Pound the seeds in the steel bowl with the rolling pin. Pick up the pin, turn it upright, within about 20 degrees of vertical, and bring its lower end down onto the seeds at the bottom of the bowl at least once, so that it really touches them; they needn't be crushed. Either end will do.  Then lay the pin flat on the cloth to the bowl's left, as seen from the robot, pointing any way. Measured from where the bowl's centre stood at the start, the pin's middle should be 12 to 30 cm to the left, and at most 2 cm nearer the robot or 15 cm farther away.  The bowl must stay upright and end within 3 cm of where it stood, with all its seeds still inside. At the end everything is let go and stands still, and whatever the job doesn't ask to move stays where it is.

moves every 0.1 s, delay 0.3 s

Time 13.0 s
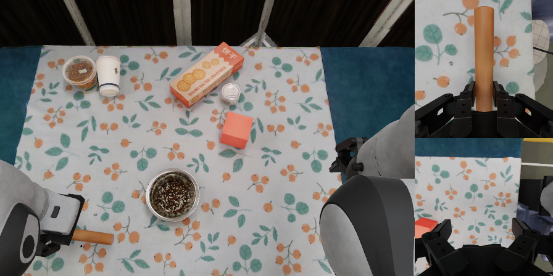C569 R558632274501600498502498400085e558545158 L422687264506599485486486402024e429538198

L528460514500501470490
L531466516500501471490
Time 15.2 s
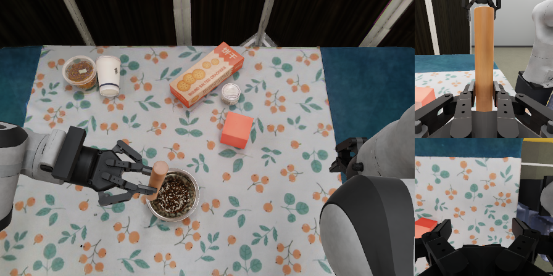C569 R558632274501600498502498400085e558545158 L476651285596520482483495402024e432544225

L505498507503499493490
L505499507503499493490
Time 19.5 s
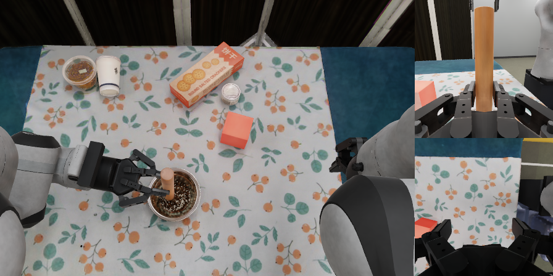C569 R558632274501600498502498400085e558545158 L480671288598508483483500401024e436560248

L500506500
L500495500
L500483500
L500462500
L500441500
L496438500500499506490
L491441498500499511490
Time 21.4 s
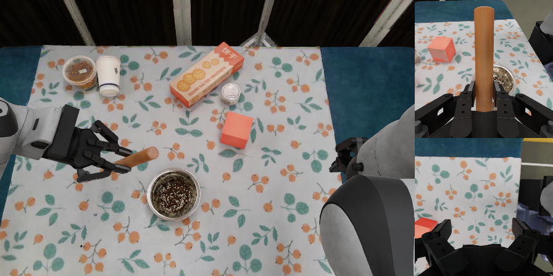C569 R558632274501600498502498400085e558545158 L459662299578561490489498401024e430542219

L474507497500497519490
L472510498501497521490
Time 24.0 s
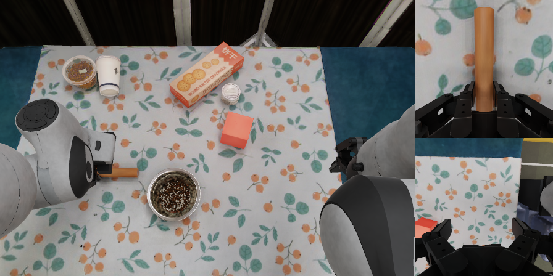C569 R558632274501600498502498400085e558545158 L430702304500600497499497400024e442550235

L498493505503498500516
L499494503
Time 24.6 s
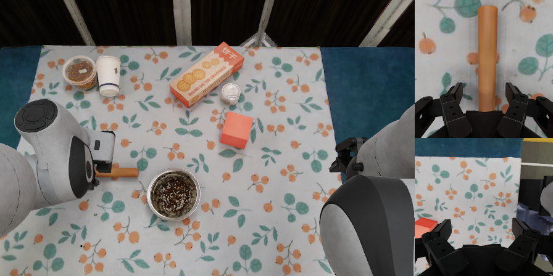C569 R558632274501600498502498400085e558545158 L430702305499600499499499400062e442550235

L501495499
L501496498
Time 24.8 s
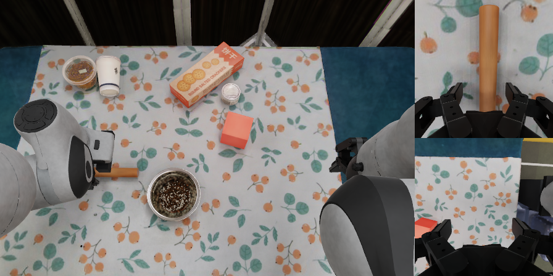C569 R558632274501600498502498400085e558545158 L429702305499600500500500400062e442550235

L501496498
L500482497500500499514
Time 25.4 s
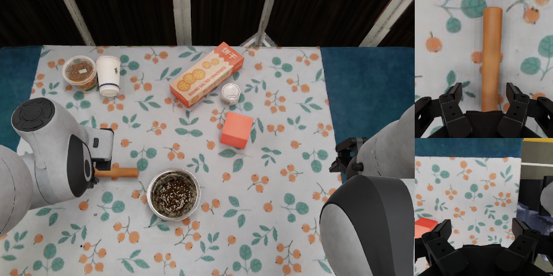C569 R558632274501600498502498400085e558545158 L429700306500600501501501400070e441549233

L505430491
L504454490
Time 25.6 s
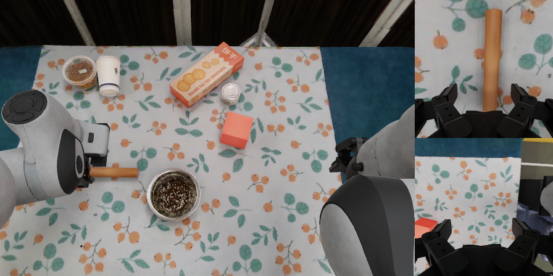C569 R558632274501600498502498400085e558545158 L429695307500600500501500400077e440548231

L502477490
L501496491
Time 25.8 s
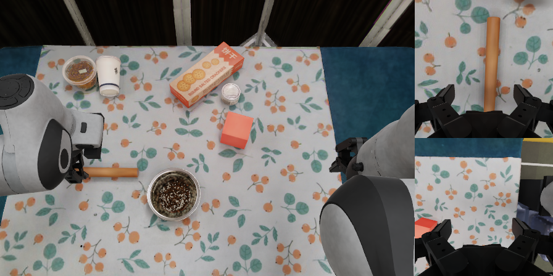C569 R558632274501600498502498400085e558545158 L429682307500600500502500400085e435543220

L500506492498502503500
L499508494498502503500
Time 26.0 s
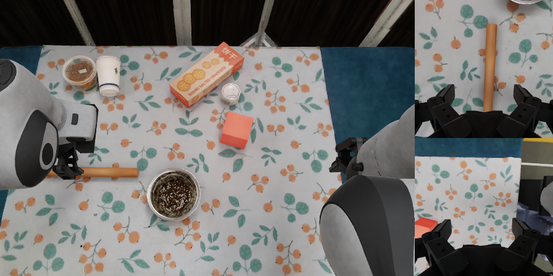C569 R558632274501600498502498400085e558545158 L430673307502600501502501400085e432540213

L499506496498502503500
L499505499499502503500
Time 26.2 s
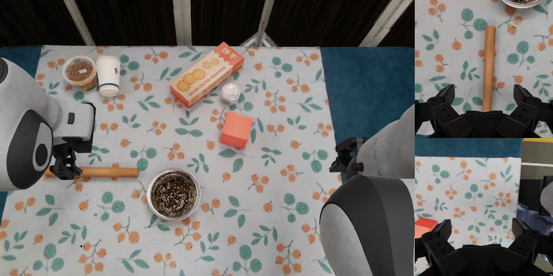C569 R558632274501600498502498400085e558545158 L430671306503600501502501400085e430540210

L499503500
L499503501
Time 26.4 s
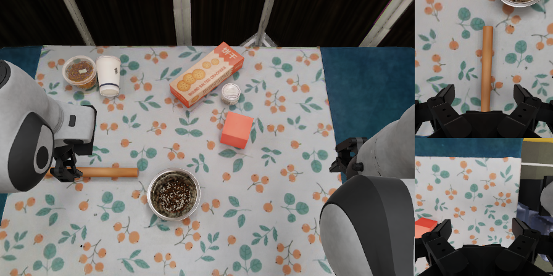C569 R558632274501600498502498400085e558545158 L430672305502600501502501400085e430540210

L498502502
L498502502
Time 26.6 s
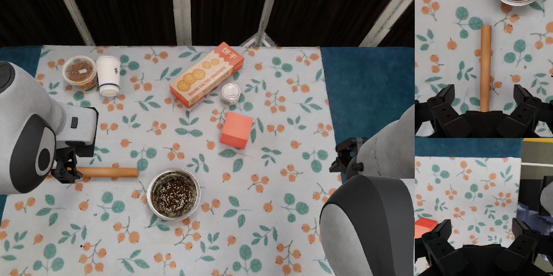C569 R558632274501600498502498400085e558545158 L430672305501600500501500400085e431540210

L498502502
L499502502
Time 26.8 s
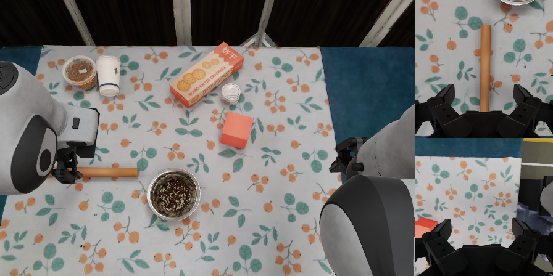C569 R558632274501600498502498400085e558545158 L430672305500600500500500400085e431540210

L499502502
L499501502
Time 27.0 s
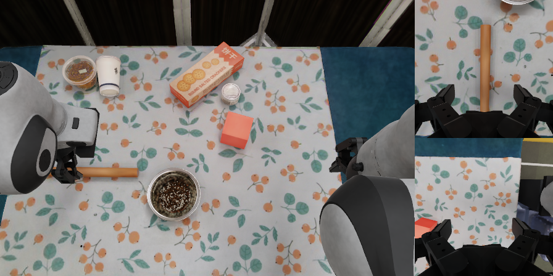C569 R558632274501600498502498400085e558545158 L430673305500600500500500400085e431540210

L500500503
L500499503
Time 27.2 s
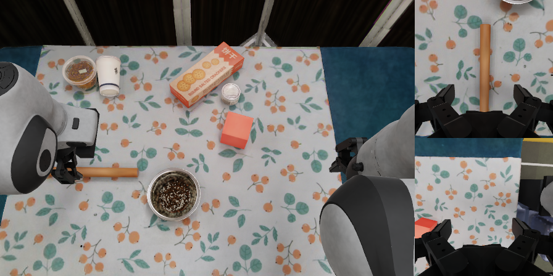C569 R558632274501600498502498400085e558545158 L430673304500600500500500400085e431540210

L500499503
L500499502
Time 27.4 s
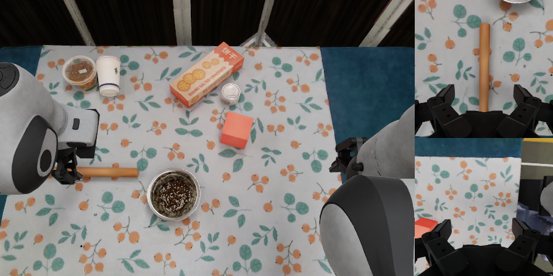C569 R558632274501600498502498400085e558545158 L430673304500600499500499400085e431540211

hold
hold
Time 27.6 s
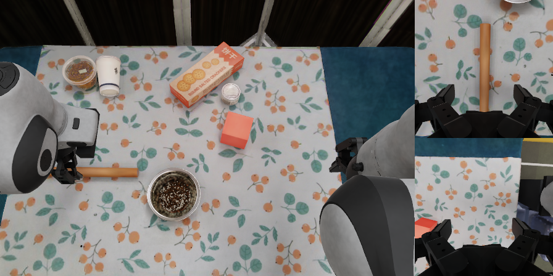C569 R558632274501600498502498400085e558545158 L430673304500600499500499400085e431540211

hold
hold
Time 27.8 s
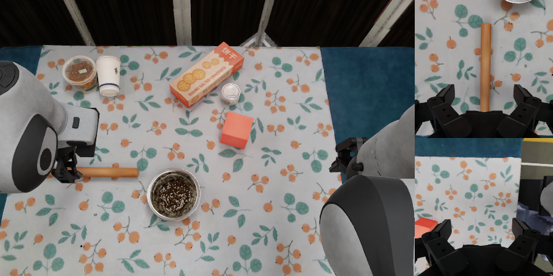C569 R558632274501600498502498400085e558545158 L430673305500600500500500400085e431540211

hold
hold
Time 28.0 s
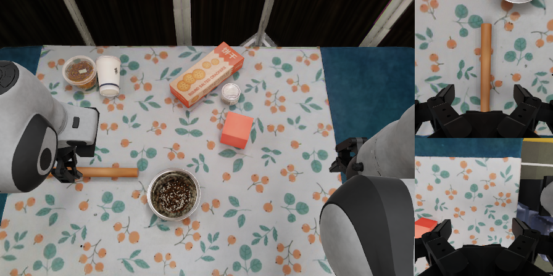C569 R558632274501600498502498400085e558545158 L430673305500600500500500400085e431540211

hold
hold
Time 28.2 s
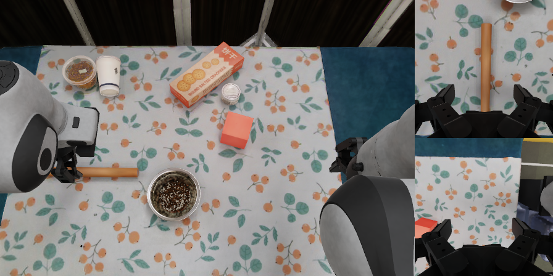C569 R558632274501600498502498400085e558545158 L430673305500600500500500400085e431540211

hold
hold
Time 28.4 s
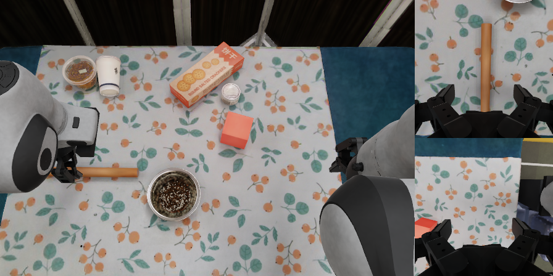C569 R558632274501600498502498400085e558545158 L430673305500600500500500400085e431540211

hold
hold
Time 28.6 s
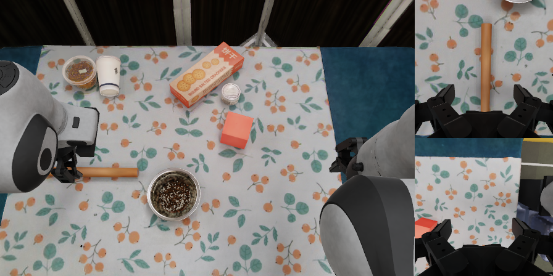C569 R558632274501600498502498400085e558545158 L430673305500600500500500400085e431540211

hold
hold
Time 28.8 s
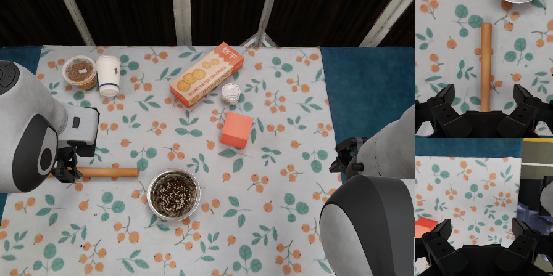C569 R558632274501600498502498400085e558545158 L430673305500600500500500400085e431540211

done
